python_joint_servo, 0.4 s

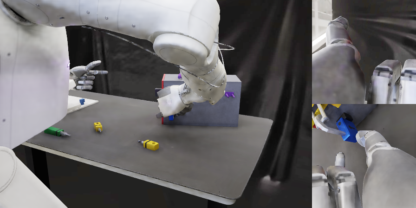R joints 63 -68 3 80 119 -56 -28, 451 -274 72, 80 36 -48, 42 -91 1, 35, tips -45 -78 197, -42 -121 196, -23 -77 98, -3 -80 91, 15 -87 82. L joints 61 -45 -7 90 4 -28 33, 527 81 175, 46 -87 16, 78 31 -55, 97, tips -57 47 199, -60 162 196, -20 77 100, 0 78 93, 19 82 85. Camera -416 -695 397, 84 46 -29, 48 -87 0
right.servo_j([1.103, -1.193, 0.056, 1.394, 2.084, -0.970, -0.488])
right.gripper.move(0.035)
right.move_thumb(-0.045, -0.078, 0.197)
right.move_index(-0.042, -0.121, 0.196)
right.move_middle(-0.023, -0.077, 0.098)
right.move_ring(-0.003, -0.080, 0.091)
right.move_little(0.015, -0.087, 0.082)
left.servo_j([1.060, -0.788, -0.124, 1.570, 0.066, -0.497, 0.574])
left.gripper.move(0.097)
left.move_thumb(-0.057, 0.047, 0.199)
left.move_index(-0.060, 0.162, 0.196)
left.move_middle(-0.020, 0.077, 0.100)
left.move_ring(0.000, 0.078, 0.093)
left.move_little(0.019, 0.082, 0.085)

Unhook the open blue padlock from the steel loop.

right.servo_j([1.106, -1.141, 0.056, 1.341, 2.078, -0.973, -0.490])
right.gripper.move(0.034)
